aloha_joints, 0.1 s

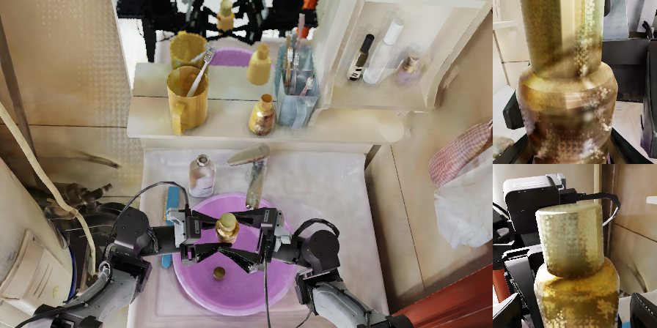R joints 14 89 34 65 -62 11, 308 -18 238, 23 97 8, 97 -23 -4, 74. L joints -17 94 41 53 67 3, 313 -7 220, 11 -99 0, -99 -11 -5, 44. Camera -8 28 1058, 50 -9 -86, -3 -100 9
[-0.294, 1.642, 0.719, 0.922, 1.165, 0.051, 0.45, 0.252, 1.556, 0.594, 1.133, -1.080, 0.188, 0.75]

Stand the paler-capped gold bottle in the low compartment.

[-0.293, 1.662, 0.714, 0.893, 1.184, 0.058, 0.34, 0.252, 1.558, 0.595, 1.133, -1.078, 0.188, 0.75]
